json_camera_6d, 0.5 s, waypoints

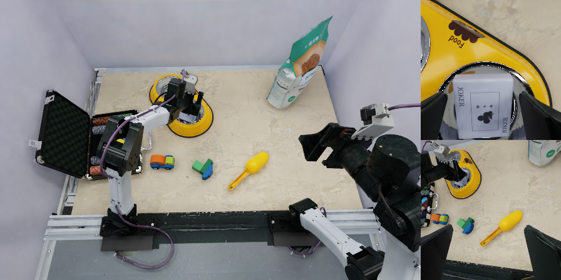R 263 -1 620, -24 -64 73, 93 6 36, 85. L -88 -158 1101, 32 -38 87, 92 35 -18, 83. Camera 979, -1 -46 -89
{"right": {"position": [0.263, -0.001, 0.620], "rotation": [0.276, -0.765, -0.582, 0.932, 0.064, 0.358], "gripper": 0.085}, "left": {"position": [-0.088, -0.158, 1.101], "rotation": [0.233, -0.858, -0.458, 0.920, 0.347, -0.183], "gripper": 0.083}}

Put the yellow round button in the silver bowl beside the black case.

{"right": {"position": [0.263, -0.001, 0.620], "rotation": [0.276, -0.764, -0.583, 0.932, 0.063, 0.358], "gripper": 0.085}, "left": {"position": [-0.195, -0.121, 1.001], "rotation": [0.347, -0.893, -0.286, 0.890, 0.410, -0.201], "gripper": 0.082}}
